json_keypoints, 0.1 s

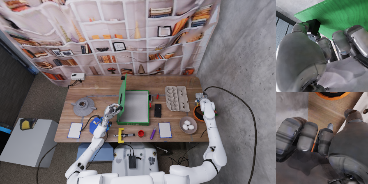R 599 -572 158, -9 -24 -97, -91 41 -1, 38, tips -52 -139 232, -48 -185 232, -19 -137 132, 1 -142 128, 18 -151 119. L 468 107 332, -6 -94 34, 100 -6 0, 16, tips -75 152 219, -76 178 220, -42 139 132, -21 145 131, -2 149 119. Camera 58 -13 1304, 49 -2 -87, -1 -100 1
{"right": {"points": [610.1, -543.7, 274.5, 625.3, -584.0, 158.9, 572.8, -560.1, 158.0], "thumb": [-52.5, -139.2, 232.4], "index": [-48.5, -184.7, 231.9], "middle": [-18.9, -137.5, 131.6], "ring": [0.7, -142.0, 128.1], "little": [17.8, -150.9, 119.1]}, "left": {"points": [475.0, 219.8, 292.0, 486.1, 105.9, 332.3, 450.6, 108.0, 332.2], "thumb": [-75.3, 152.0, 219.4], "index": [-76.4, 177.5, 220.4], "middle": [-41.8, 139.3, 131.8], "ring": [-20.7, 144.7, 131.3], "little": [-1.6, 149.0, 119.1]}}

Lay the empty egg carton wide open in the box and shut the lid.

{"right": {"points": [626.2, -526.9, 287.2, 651.6, -545.8, 168.1, 601.7, -520.2, 166.6], "thumb": [-52.4, -139.4, 232.4], "index": [-48.4, -184.5, 231.9], "middle": [-19.0, -137.5, 131.5]}, "left": {"points": [475.2, 219.6, 292.0, 478.4, 106.1, 332.2, 458.5, 107.3, 332.1], "thumb": [-75.2, 152.1, 219.3], "index": [-76.2, 176.9, 220.2]}}
